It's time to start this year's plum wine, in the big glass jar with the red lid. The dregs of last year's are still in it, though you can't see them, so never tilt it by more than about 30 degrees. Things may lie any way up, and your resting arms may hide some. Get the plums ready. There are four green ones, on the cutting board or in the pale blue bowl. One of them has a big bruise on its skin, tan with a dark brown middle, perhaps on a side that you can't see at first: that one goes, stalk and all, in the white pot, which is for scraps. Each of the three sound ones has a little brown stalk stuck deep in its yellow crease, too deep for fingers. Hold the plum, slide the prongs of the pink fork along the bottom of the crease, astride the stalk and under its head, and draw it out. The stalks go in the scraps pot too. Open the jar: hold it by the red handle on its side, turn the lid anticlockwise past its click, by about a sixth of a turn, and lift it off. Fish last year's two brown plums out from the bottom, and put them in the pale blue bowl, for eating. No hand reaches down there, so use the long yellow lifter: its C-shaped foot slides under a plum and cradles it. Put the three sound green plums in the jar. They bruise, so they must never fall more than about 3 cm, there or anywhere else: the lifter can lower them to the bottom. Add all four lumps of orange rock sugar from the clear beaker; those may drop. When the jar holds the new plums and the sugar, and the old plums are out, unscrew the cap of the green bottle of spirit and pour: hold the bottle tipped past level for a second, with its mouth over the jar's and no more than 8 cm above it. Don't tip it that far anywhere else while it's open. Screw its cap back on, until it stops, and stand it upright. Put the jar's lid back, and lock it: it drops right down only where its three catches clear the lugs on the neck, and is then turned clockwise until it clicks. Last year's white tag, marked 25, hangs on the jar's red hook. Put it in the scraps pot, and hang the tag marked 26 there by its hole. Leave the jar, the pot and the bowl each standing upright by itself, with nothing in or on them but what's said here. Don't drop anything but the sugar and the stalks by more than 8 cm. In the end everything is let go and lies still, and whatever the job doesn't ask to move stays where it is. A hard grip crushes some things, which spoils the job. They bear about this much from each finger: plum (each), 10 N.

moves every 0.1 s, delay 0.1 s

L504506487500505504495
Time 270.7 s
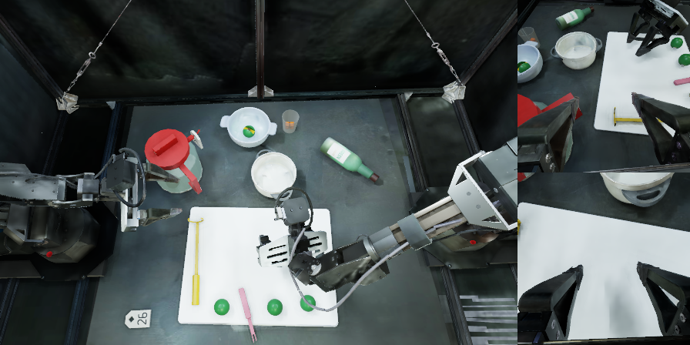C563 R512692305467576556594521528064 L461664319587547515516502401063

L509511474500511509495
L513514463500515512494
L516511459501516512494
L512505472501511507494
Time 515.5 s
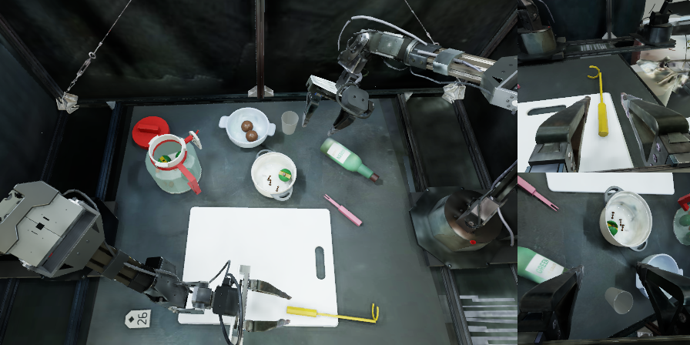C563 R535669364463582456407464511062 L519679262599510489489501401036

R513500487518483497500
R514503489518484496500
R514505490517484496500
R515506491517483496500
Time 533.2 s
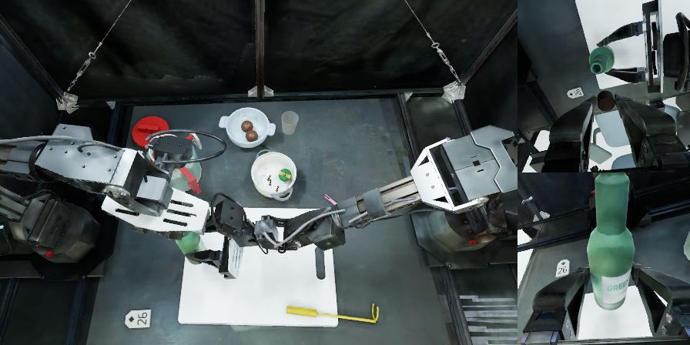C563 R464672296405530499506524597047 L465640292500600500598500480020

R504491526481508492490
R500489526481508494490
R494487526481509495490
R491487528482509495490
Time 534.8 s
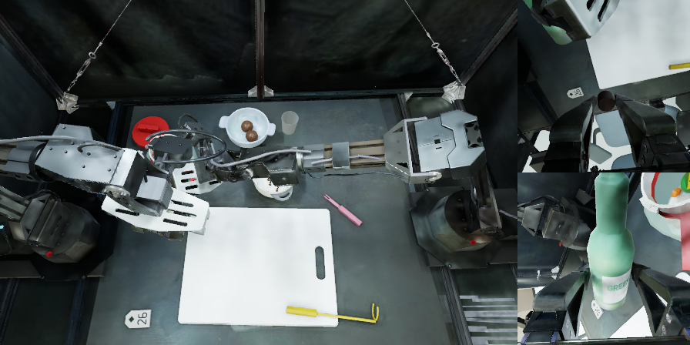C563 R449666321414552499546576546047 L465640292500600500598500480020

R493501512497503499490
R493501511496503499490
R494501511497502499490
R495501512498502499490
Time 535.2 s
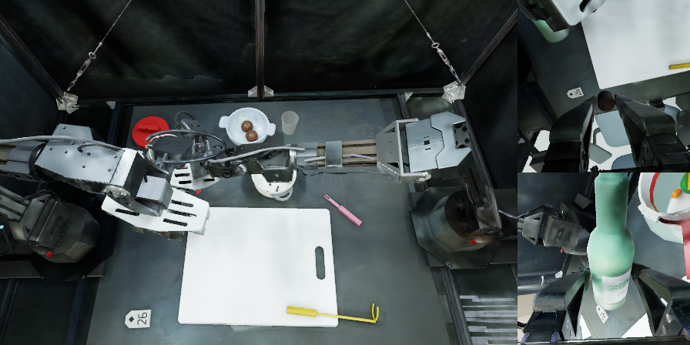C563 R446667322415553499548578541047 L465640292500600500598500480020

R497501510
R499500507
R500501506
R500500506
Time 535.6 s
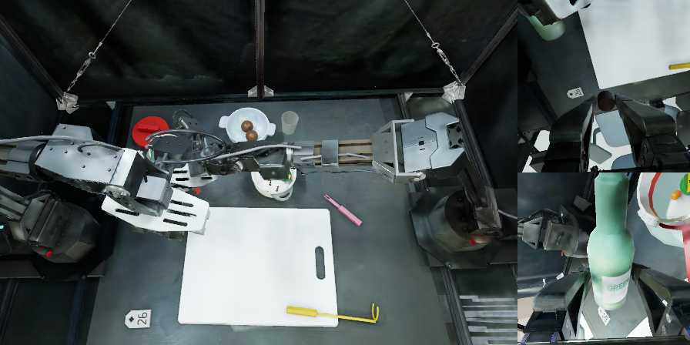C563 R445667323415553499549578539047 L465640292500600500598500480020

R500500506
R501501506
R501501505
R501500504
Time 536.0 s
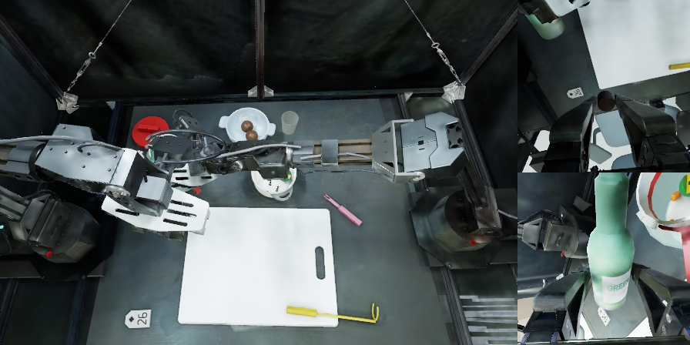C563 R445667324415553500549578539047 L465640292500600500598500480020

hold
hold
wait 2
R500498496492500500490
R500495494484500500490
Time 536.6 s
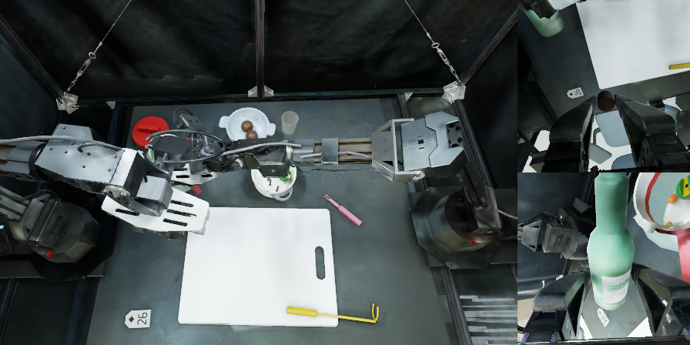C563 R445667325416553499549578538047 L465640292500600500598500480020

R500492495478500501490
R499491499476501501490
R499490500476501500490
R499490499476501500490
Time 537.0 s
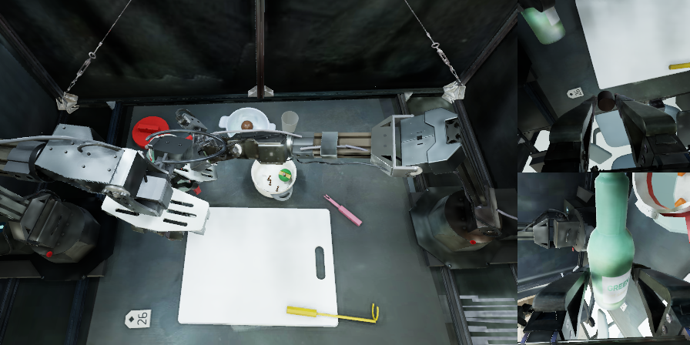C563 R445664322416552486550585519047 L465640292500600500598500480020

R499488499476500500490
R499485499476500500490
R500483501476500500490
R500481503476500500490
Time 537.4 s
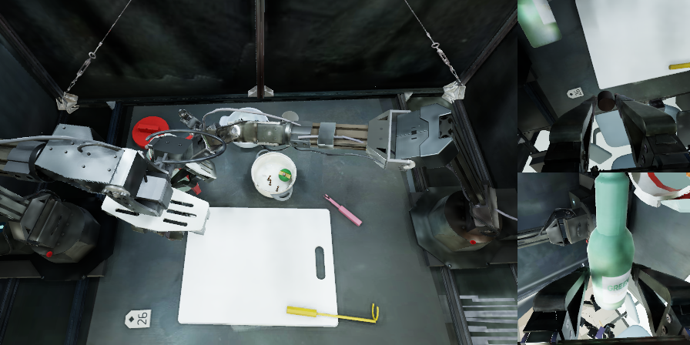C563 R445660321416548473551586495047 L465640292500600500598500480020

R500481504476500500490
R499480505476500500490
R500486503483500500490
R500492501491500500490
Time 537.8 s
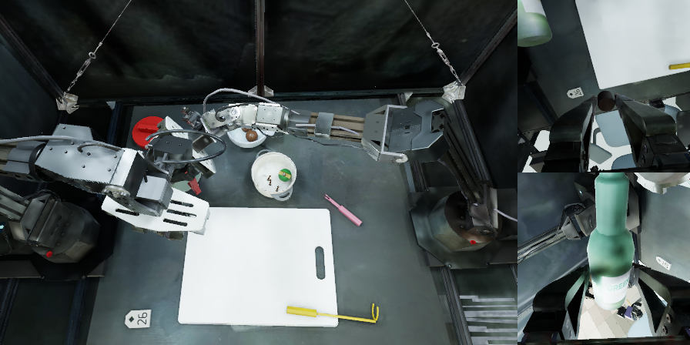C563 R445654323417540461552581473047 L465640292500600500598500480020

R500496499496500500490
R499497497
R499497497
R499498497
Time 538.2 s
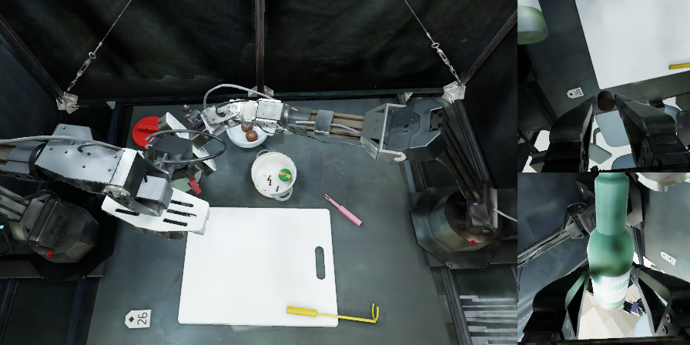C563 R445653323417539460552580469047 L465640292500600500598500480020

R500499498
hold
hold
hold
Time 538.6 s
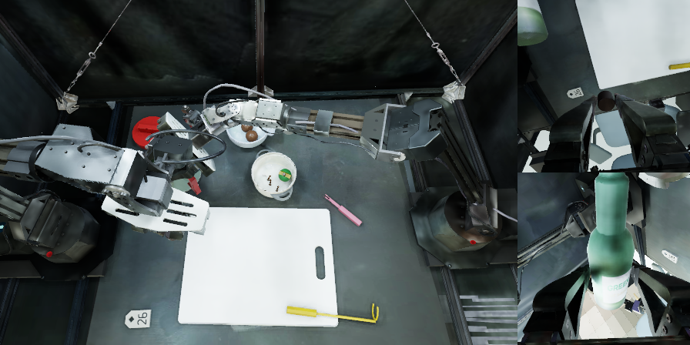C563 R445652323417538459552579468047 L465640292500600500598500480020

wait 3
R500506498508500500490
R500512496516500501490
R500516494521500501490
R501514491523499500490
